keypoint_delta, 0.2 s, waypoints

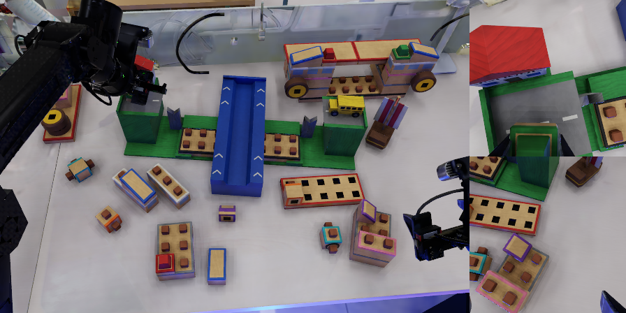R 308 533 265, -19 71 68, 96 0 27, 85. L -184 576 539, 15 86 48, 96 -1 -29, 31. Camera 710, 1 83 56, 100 -1 0

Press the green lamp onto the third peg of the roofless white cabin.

R500500500496500499504500501 L523487469442501518499501490
